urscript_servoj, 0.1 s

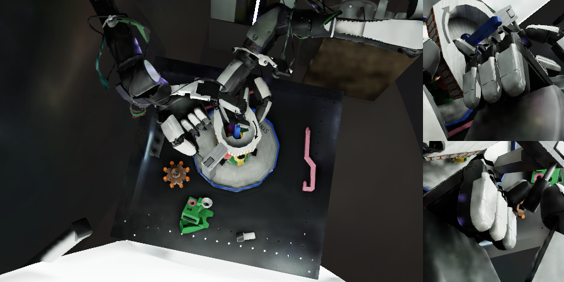R joints -3 -70 77 -159 75 -63, 501 -73 152, 84 39 -39, 49 -21 85, 13, tips 20 90 71, 20 52 75, 16 74 8, 35 72 0, 52 73 -14. L joints 25 -81 33 -82 -64 -132, 405 49 153, 54 48 -69, 64 -77 -4, 15, tips 33 -88 66, 30 -45 68, 20 -72 11, 36 -69 -3, 50 -67 -14. Camera 735 22 1182, -25 -5 -97, -22 98 0
servoj([-0.0464, -1.2136, 1.3421, -2.7823, 1.3105, -1.1031]) # right
rq_move(220) # right
set_thumb([0.020, 0.090, 0.071]) # right
set_index([0.020, 0.052, 0.075]) # right
set_middle([0.016, 0.074, 0.008]) # right
set_ring([0.035, 0.072, 0.000]) # right
set_little([0.052, 0.073, -0.014]) # right
servoj([0.4379, -1.4178, 0.5701, -1.4281, -1.1177, -2.3059]) # left
rq_move(214) # left
set_thumb([0.033, -0.088, 0.066]) # left
set_index([0.030, -0.045, 0.068]) # left
set_middle([0.020, -0.072, 0.011]) # left
set_ring([0.036, -0.069, -0.003]) # left
set_little([0.050, -0.067, -0.014]) # left

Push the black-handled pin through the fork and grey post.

servoj([-0.0483, -1.2404, 1.3628, -2.7771, 1.3096, -1.1022]) # right
rq_move(255) # right
rq_move(255) # left
set_thumb([0.033, -0.089, 0.066]) # left
set_index([0.030, -0.044, 0.068]) # left
